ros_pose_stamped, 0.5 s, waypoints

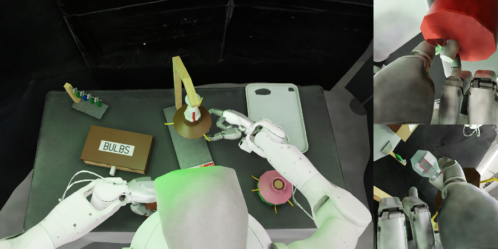R 464 -45 169, -18 92 -34, -98 -19 0, 61, tips -55 -60 201, -53 -133 200, -26 -78 97, -6 -80 91, 13 -86 81. L 207 122 69, -31 -30 -90, 66 -75 2, 17, tips -42 84 192, -43 110 194, -25 79 97, -4 81 92, 15 86 82. Camera 48 38 1169, 40 -2 -92, -3 -100 0
right_pose: {position: {x: 0.4643, y: -0.0452, z: 0.1694}, orientation: {x: -0.632, y: 0.522, z: 0.443, w: 0.364}}
right_gripper: {position: 0.0610}
right_thumb: {thumb_x: -0.0552, thumb_y: -0.0598, thumb_z: 0.2005}
right_index: {index_x: -0.0531, index_y: -0.1326, index_z: 0.2005}
right_middle: {middle_x: -0.0256, middle_y: -0.0775, middle_z: 0.0966}
right_ring: {ring_x: -0.0056, ring_y: -0.0804, ring_z: 0.0906}
right_little: {little_x: 0.0130, little_y: -0.0864, little_z: 0.0806}
left_pose: {position: {x: 0.2071, y: 0.1216, z: 0.0688}, orientation: {x: 0.913, y: 0.344, z: -0.202, w: 0.088}}
left_gripper: {position: 0.0168}
left_thumb: {thumb_x: -0.0421, thumb_y: 0.0838, thumb_z: 0.1923}
left_index: {index_x: -0.0434, index_y: 0.1105, index_z: 0.1935}
left_middle: {middle_x: -0.0248, middle_y: 0.0785, middle_z: 0.0973}
left_ring: {ring_x: -0.0039, ring_y: 0.0808, ring_z: 0.0925}
left_little: {little_x: 0.0148, little_y: 0.0857, little_z: 0.0819}

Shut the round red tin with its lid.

right_pose: {position: {x: 0.4641, y: -0.0445, z: 0.1697}, orientation: {x: -0.631, y: 0.521, z: 0.444, w: 0.365}}
right_gripper: {position: 0.0632}
right_thumb: {thumb_x: -0.0548, thumb_y: -0.0607, thumb_z: 0.2005}
right_index: {index_x: -0.0529, index_y: -0.1321, index_z: 0.2005}
right_little: {little_x: 0.0130, little_y: -0.0865, little_z: 0.0805}
left_pose: {position: {x: 0.2066, y: 0.1213, z: 0.0670}, orientation: {x: 0.913, y: 0.343, z: -0.202, w: 0.089}}
left_gripper: {position: 0.0483}
left_thumb: {thumb_x: -0.0452, thumb_y: 0.0784, thumb_z: 0.1946}
left_index: {index_x: -0.0451, index_y: 0.1153, index_z: 0.1951}
left_little: {little_x: 0.0147, little_y: 0.0857, little_z: 0.0818}
